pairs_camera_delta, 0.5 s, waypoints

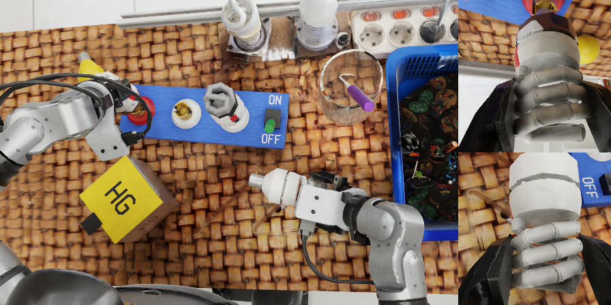R 129 66 770, -49 -17 85, 22 -97 -7, 52. L -191 -100 775, 6 -31 95, -96 24 14, 49. Camera 853, -18 -15 -97

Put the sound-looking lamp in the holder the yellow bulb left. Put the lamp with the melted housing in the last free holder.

R: position x=+0 y=+0 z=+0 rotation rx=+0.0 ry=+0.1 rz=-0.1 grip=-12 | L: position x=+1 y=+0 z=+8 rotation rx=+0.0 ry=+0.0 rz=-0.1 grip=-10
